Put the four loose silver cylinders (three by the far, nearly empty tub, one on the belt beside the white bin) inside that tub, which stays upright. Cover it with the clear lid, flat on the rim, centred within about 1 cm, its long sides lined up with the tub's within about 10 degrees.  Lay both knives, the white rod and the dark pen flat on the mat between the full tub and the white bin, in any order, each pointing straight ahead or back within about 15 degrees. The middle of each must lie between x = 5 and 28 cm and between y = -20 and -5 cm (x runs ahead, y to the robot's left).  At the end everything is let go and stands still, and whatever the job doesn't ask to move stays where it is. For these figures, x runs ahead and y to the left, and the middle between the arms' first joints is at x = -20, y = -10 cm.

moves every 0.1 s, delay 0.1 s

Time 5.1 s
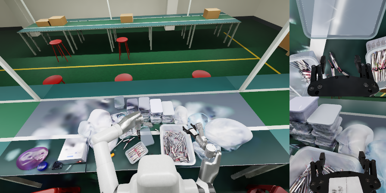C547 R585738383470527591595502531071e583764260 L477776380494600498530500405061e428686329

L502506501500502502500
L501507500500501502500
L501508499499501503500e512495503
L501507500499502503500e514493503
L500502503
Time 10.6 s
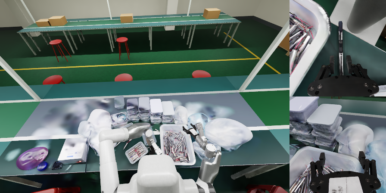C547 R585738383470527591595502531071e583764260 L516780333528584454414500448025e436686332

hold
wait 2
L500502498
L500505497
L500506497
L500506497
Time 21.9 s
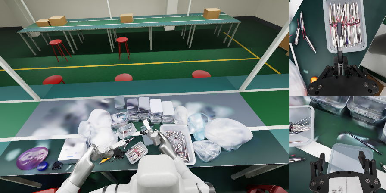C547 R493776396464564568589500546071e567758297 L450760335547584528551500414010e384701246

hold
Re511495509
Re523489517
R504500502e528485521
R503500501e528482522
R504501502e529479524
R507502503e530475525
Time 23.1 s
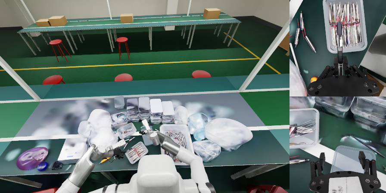C547 R490774396462563568588501548071e584743314 L450760335547584528551500414010e384701246

R510505501e519459525
R509504501e516457524
R509504501e513456523
R508503502e509454522
R509503502e506453521
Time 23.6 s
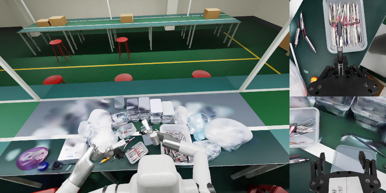C547 R490775396462563568588501548071e589728324 L450760335547584528551500414010e384701246

R509502502e503452520
R509502503e500452518
R507502503e496452517
R507501503e492451515
R507501503e491456513
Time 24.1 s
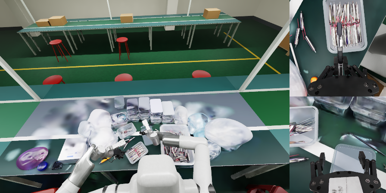C547 R491775396463564567588501548071e589713330 L450760335547584528551500414010e384701246

R508500504
R507501503
R505501502
R503501501
hold
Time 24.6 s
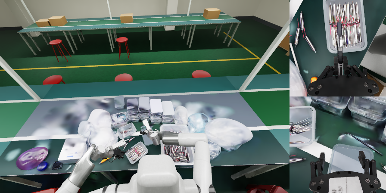C547 R492776396464564568588500547071e587704333 L450760335547584528551500414010e384701246

hold
hold
hold
hold
hold
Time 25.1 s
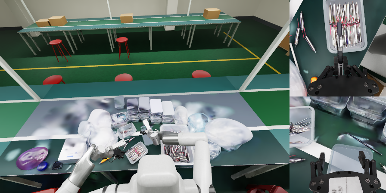C547 R492776396464564568589500546071e586702334 L450760335547584528551500414010e384701246

R501506510496504499480
R502512520493508497480
R503516530492512497485
R503521531491513497500
R502516522493509497500
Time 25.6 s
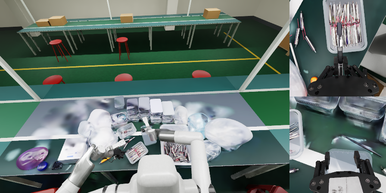C547 R493781404474572565593501536051e579704335 L450760335547584528551500414010e384701246

R501516517496506498500
R501520516497505499500
R501521511498503500500
R501518507
R503511496
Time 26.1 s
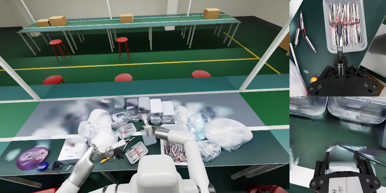C547 R492789412481576562596501528050e569708336 L450760335547584528551500414010e384701246

R504505488499499499500
R505503478498497499500
R507502473497496498500
R508502467496494498500
R509502465496493499500e526499495
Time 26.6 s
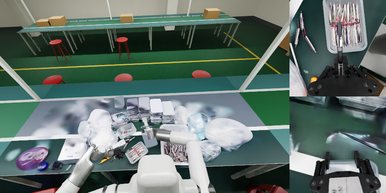C547 R493791403479578559595501532050e574708335 L450760335547584528551500414010e384701246

R512502465497494499500e528499494
R511502464498494499500
R518502467498502499500
R526501472498511499500
R527502472498515500500
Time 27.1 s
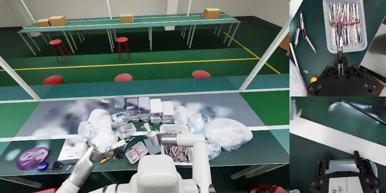C547 R500791387479580555593500536050e585707333 L450760335547584528551500414010e384701246

R524502470498515500500
R522503468497515500500
R520502467497516500500
R514503464497510500500e502497500
R506502464497504500500e500491502
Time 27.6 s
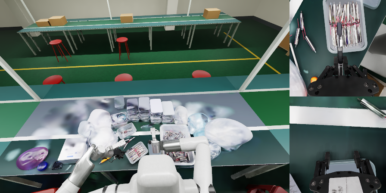C547 R511791375494582557599500510050e590710331 L450760335547584528551500414010e384701246

R502501465498498499500
R498500466499495499500
R498501469498494499500
R500501472498495500500e497485504
R501501476499496500500e494481506
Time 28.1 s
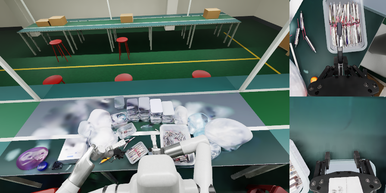C547 R512791356492584553599501513050e590707331 L450760335547584528551500414010e384701246

R500499481500496499500
R500500484499497499500
R501500487499497499500
R500490500e497481503
R501480512e499473503
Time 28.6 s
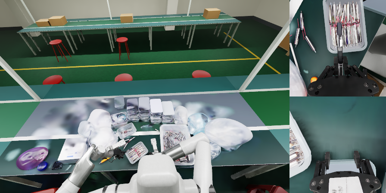C547 R512791347490585551598501519050e589702333 L450760335547584528551500414010e384701246

R501467530
R503463537
R504474528
R502489513
R502499502
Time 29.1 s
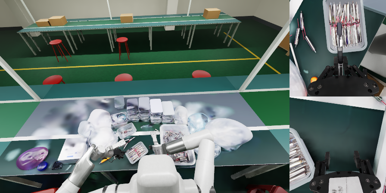C547 R512779358489585552598501519050e592691332 L450760335547584528551500414010e384701247

R502500501
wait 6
R502489501 L509501506499498500491
R503478502500499501500 L519503512498497500491
R512472507501497501500 L526505515496495500491
R520473511502496501500 L529507517495493499491
